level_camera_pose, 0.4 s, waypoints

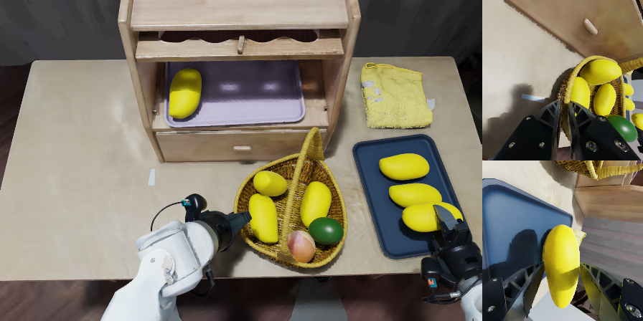R 424 777 216, -7 48 88, -22 -86 45, 51. L 1 792 210, 41 79 45, 79 -56 24, 11. Camera 870, 1 91 41, 100 -1 0
R606694304493548588478414545051 L500698303541579545579444524011

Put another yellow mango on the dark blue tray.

R608702303493547588476413544036 L500698303541579545579444525000
